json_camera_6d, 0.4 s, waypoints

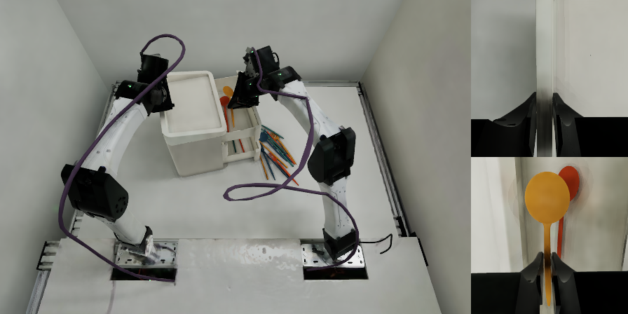R -10 -180 933, -59 0 81, 80 12 59, 6. L -240 -170 890, -18 -25 95, 97 -21 13, 15. Camera 950, 0 -50 -87
{"right": {"position": [-0.010, -0.180, 0.933], "rotation": [0.095, -0.993, 0.072, 0.800, 0.120, 0.589], "gripper": 0.006}, "left": {"position": [-0.240, -0.170, 0.890], "rotation": [-0.167, -0.946, -0.277, 0.970, -0.209, 0.127], "gripper": 0.015}}

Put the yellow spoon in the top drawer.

{"right": {"position": [-0.026, -0.175, 0.954], "rotation": [0.135, -0.990, 0.027, 0.792, 0.124, 0.598], "gripper": 0.000}, "left": {"position": [-0.241, -0.167, 0.896], "rotation": [-0.168, -0.950, -0.264, 0.971, -0.206, 0.121], "gripper": 0.000}}
